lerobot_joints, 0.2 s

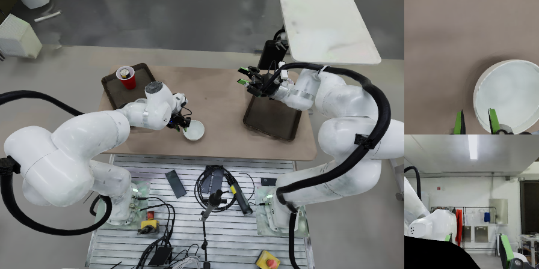R joints 5 -5 -4 -145 107 72 -137, 420 -134 353, 0 91 42, 100 0 0, 57. L joints -12 -22 -30 -156 -35 141 -13, 301 121 70, 0 -24 -97, 0 -97 24, 30. Camera -208 14 1062, 44 0 -90, 4 -100 2
{"right_j1.pos": 4.6, "right_j2.pos": -4.9, "right_j3.pos": -3.6, "right_j4.pos": -145.4, "right_j5.pos": 106.8, "right_j6.pos": 71.8, "right_j7.pos": -137.2, "right_grip.pos": 66, "left_j1.pos": -11.7, "left_j2.pos": -22.4, "left_j3.pos": -30.0, "left_j4.pos": -156.0, "left_j5.pos": -34.6, "left_j6.pos": 140.9, "left_j7.pos": -13.3, "left_grip.pos": 35}

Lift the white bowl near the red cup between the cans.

{"right_j1.pos": 4.6, "right_j2.pos": -4.9, "right_j3.pos": -3.6, "right_j4.pos": -145.4, "right_j5.pos": 106.8, "right_j6.pos": 71.8, "right_j7.pos": -137.2, "right_grip.pos": 65, "left_j1.pos": -11.2, "left_j2.pos": -17.7, "left_j3.pos": -31.1, "left_j4.pos": -155.5, "left_j5.pos": -34.2, "left_j6.pos": 145.3, "left_j7.pos": -13.1, "left_grip.pos": 35}
